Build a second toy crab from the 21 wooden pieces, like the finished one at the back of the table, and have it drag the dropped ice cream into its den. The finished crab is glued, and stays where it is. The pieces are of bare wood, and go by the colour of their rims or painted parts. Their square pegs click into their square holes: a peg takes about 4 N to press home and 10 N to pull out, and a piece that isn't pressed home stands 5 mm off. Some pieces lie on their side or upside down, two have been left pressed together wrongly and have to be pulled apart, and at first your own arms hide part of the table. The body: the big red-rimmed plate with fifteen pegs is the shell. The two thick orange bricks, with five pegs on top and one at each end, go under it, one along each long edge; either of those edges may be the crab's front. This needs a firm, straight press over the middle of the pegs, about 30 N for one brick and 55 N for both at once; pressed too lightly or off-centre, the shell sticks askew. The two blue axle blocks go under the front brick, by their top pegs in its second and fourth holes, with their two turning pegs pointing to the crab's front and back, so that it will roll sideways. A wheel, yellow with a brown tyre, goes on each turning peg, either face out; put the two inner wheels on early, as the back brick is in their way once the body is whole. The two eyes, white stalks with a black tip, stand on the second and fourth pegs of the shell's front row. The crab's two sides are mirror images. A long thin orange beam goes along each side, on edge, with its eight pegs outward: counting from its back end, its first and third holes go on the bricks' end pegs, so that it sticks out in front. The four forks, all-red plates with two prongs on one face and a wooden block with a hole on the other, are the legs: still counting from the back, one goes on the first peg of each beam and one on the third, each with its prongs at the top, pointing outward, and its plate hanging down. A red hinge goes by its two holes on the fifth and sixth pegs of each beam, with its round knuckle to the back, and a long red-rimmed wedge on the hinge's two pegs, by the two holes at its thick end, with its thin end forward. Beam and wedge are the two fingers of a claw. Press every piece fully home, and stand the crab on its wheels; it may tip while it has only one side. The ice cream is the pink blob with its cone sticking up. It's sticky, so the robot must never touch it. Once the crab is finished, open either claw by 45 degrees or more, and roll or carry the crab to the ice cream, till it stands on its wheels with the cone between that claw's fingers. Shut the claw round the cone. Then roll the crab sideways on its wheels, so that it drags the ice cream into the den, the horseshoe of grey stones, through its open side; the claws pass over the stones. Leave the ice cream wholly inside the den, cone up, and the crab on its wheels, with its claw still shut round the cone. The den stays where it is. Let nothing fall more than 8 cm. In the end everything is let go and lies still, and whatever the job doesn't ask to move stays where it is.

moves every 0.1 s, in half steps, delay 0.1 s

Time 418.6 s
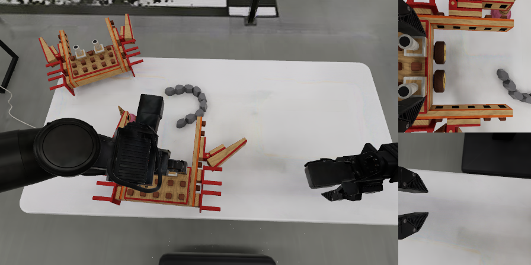C567 R584659279500600501489499599034e642566233 L473653290501599516600501492094e404555245

L443500487502486500490
L439504486502486498490
L441506489502486498490
L445506489502486498490
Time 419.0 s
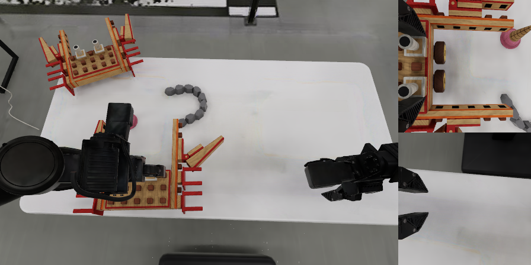C567 R584659279500600501489499599034e642566233 L460655287499599516600501503094e397557233

L441506487502486500490
L443506487502486500490
L443506489502486498490
L439506488502486498490
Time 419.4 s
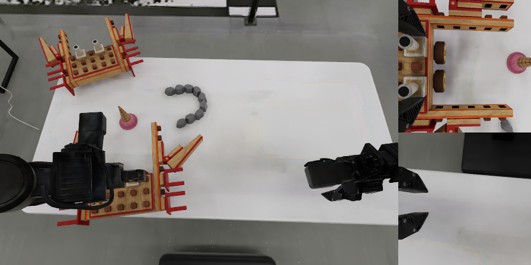C567 R584659279500600501489499599034e642566233 L447658283497599516599501513094e392560222

L443506491502486500490
L442506493502484500490
L439508490502484498490
L439508490502486500490
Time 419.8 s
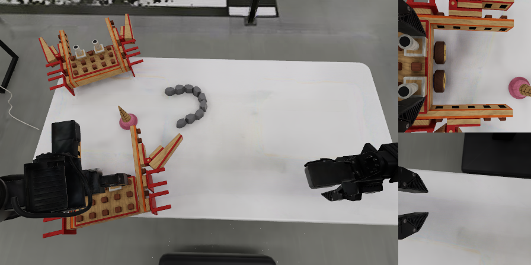C567 R584659279500600501489499599034e642566233 L435660280495599516597501523094e390562211

L446508509502488500490
L448508528502488498490
L460504547502492500490
L479498558
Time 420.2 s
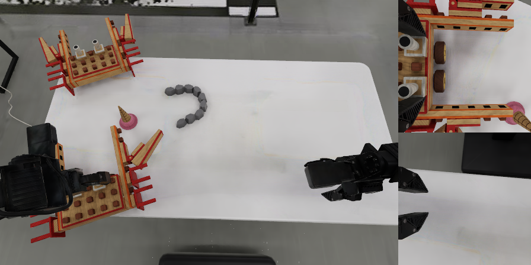C567 R584659279500600501489499599034e642566233 L424663282494599516595500532094e390563207

L497494544
L493494537
L495494540
L495494540
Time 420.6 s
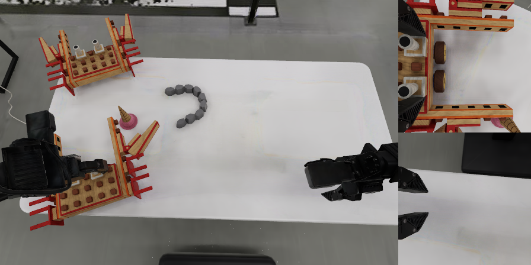C567 R584659279500600501489499599034e642566233 L422664289494599516595501532094e390562214

L496494530
L499494526
L499494524
L499492524
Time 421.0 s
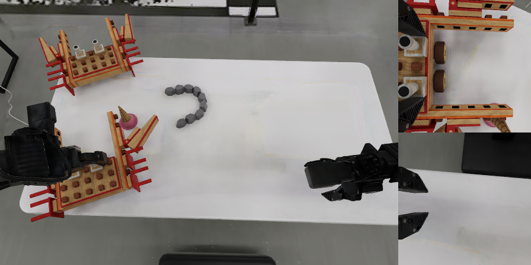C567 R584659279500600501489499599034e642566233 L421664294494599516595501532094e392561219

L499492522
L501492524
L499492524
L502492518
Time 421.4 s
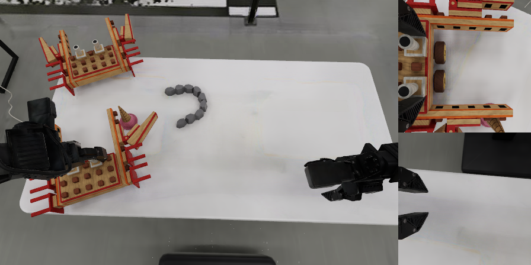C567 R584659279500600501489499599034e642566233 L420664297494599516595501532094e392560222

L502492512
L505492509
L503492508
L503492508
L503494508
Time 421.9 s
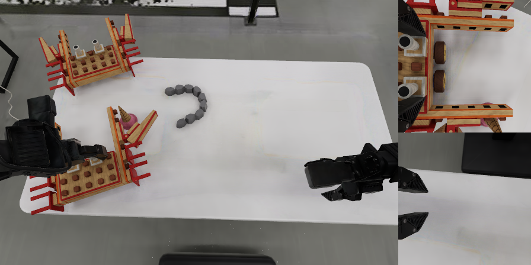C567 R584659279500600501489499599034e642566233 L420664298494598516595501532094e393560223

L501496506
L501496504
hold
hold
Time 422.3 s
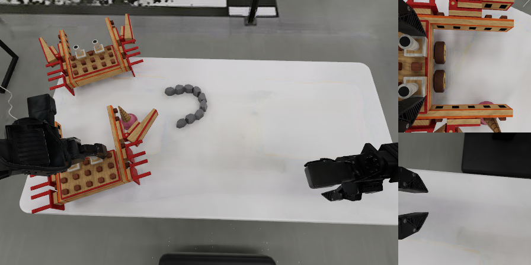C567 R584659279500600501489499599034e642566233 L420663299494598517595500532094e393560223

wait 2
L500506500
L500512500
L498518498500502502490
L497516494
L499516494
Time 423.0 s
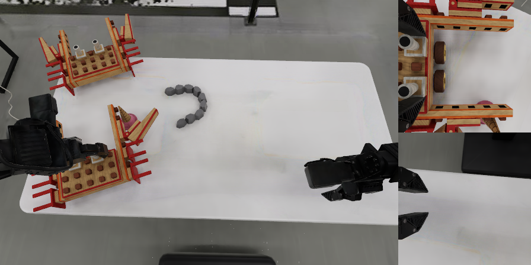C567 R584659279500600501489499599034e642566233 L420664299494598518595500531094e393560224

L500518496
L499514494
L497510494
L497506496
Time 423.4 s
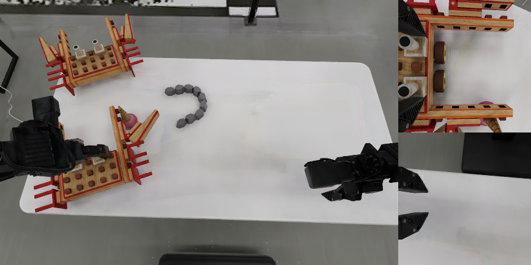C567 R584659279500600501489499599034e642566233 L420666299494598518595501531094e393560224

L497506496
L499506494
L499506494
L499506496
L499504496
L499504496
L499504496
L499504496
L499504496
L499504496
L499504496500500500514
L499504496500500500510
L499504496500500500509
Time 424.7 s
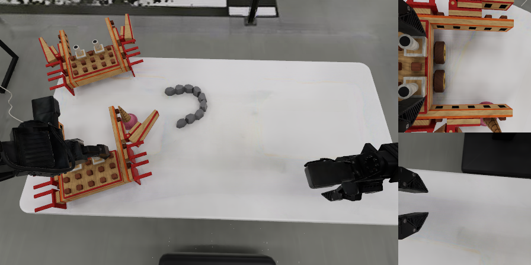C567 R584659279500600501489499599034e642566233 L420666299493598518595501531097e393560224

L500502496
L500502496
hold
hold
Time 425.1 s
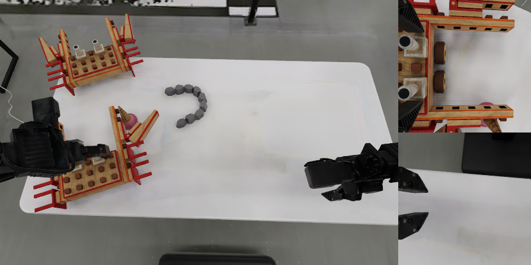C567 R584659279500600501489499599034e642566233 L420667299493598518595501531103e393560223

hold
L503472494
L503444490
L510408503502504498500
L511390509502506498500
L523416527504520502489
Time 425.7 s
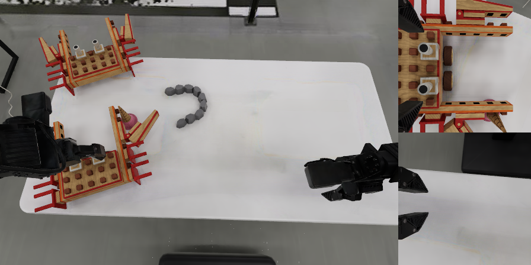C567 R584659279500600501489499599034e642566233 L421655296494599515596501530103e392559220

L534452536503534504489
L538478535501540506491
L534486536503540506500
L534496534501540506477
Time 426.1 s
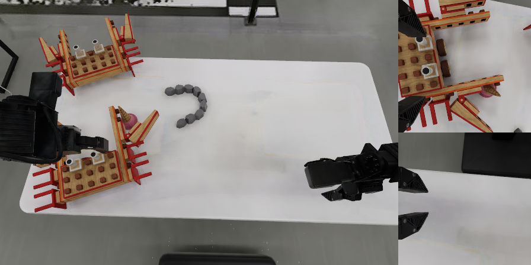C567 R584659279500600501489499599034e642566233 L427647301495598518600504506093e394556226

L536500535501538506478
L536506533501538506482
L536510531501540506493
L537510529501538508483
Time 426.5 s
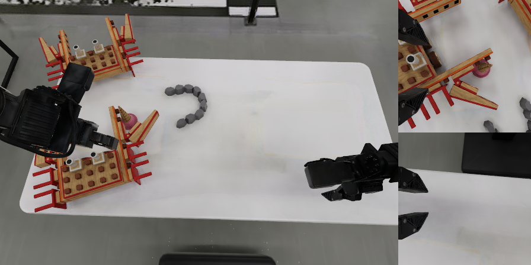C567 R584659279500600501489499599034e642566233 L435648308496598520597509477072e399552236

L539510529501538508484e534480549
L538512531499540506463e534482547
L534510531501540508470
L536512531501538508471
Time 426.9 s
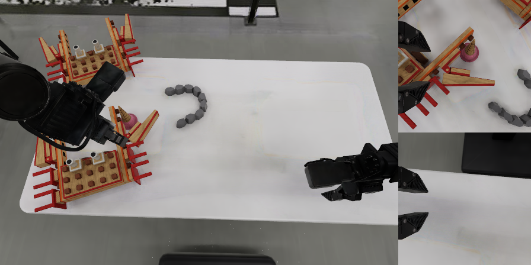C567 R584659279500600501489499599034e642566233 L442651313497598521586514451044e405549246

L543514528501538506484
L541512529501538506492
L541514527501540508500
L541516525501540508500
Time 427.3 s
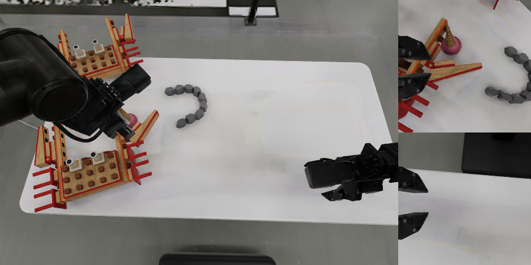C567 R584659279500600501489499599034e642566233 L449653320498597523568518429022e411549253

L541516523499540508500
L537516525499538508488
L539514527501538508488
L535514529503538508481
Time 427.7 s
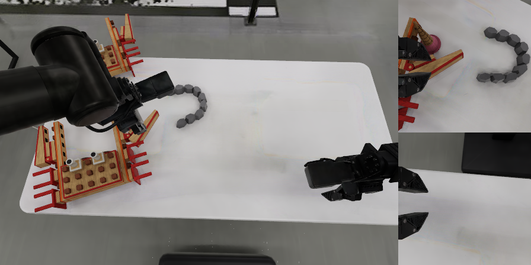C567 R584659279500600501489499599034e642566233 L457657325499597524544522413016e418548259

L535514527503538508487
L520508517501522506494
L518504516501518504500
L519504523501522504500
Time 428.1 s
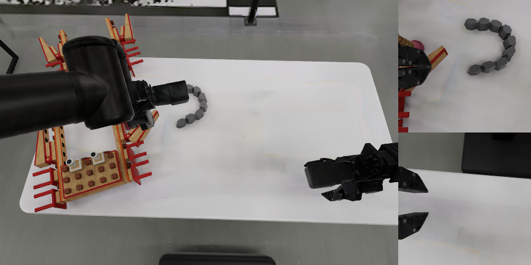C567 R584659279500600501489499599034e642566233 L463660329500597525522524406000e424547263

L520504519501522504500
L512502514501514504500
L511502511501512504500
L512500514502512502500
